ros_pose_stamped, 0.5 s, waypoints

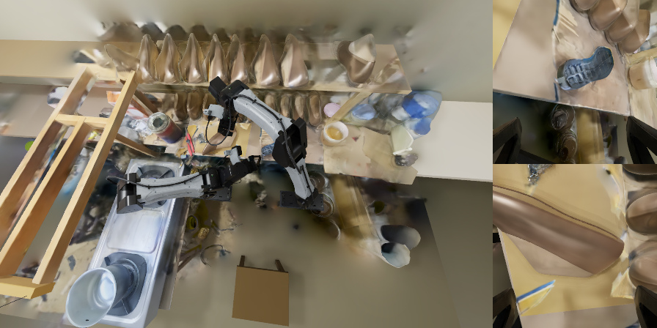R 312 164 139, 11 29 -95, 99 -13 7, 97. L 160 30 91, 69 -50 -52, 6 -67 74, 87. Camera -63 12 718, 30 7 -95, 10 -99 -4
right_pose: {position: {x: 0.3117, y: 0.1644, z: 0.1391}, orientation: {x: -0.739, y: -0.655, z: -0.137, w: 0.073}}
right_gripper: {position: 0.0975}
left_pose: {position: {x: 0.1602, y: 0.0304, z: 0.0910}, orientation: {x: 0.853, y: 0.176, z: 0.332, w: 0.363}}
left_gripper: {position: 0.0870}

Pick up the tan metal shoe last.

right_pose: {position: {x: 0.2780, y: 0.2224, z: 0.1057}, orientation: {x: -0.474, y: -0.864, z: -0.148, w: 0.083}}
right_gripper: {position: 0.0982}
left_pose: {position: {x: 0.1603, y: 0.0304, z: 0.0913}, orientation: {x: 0.852, y: 0.176, z: 0.332, w: 0.364}}
left_gripper: {position: 0.0881}
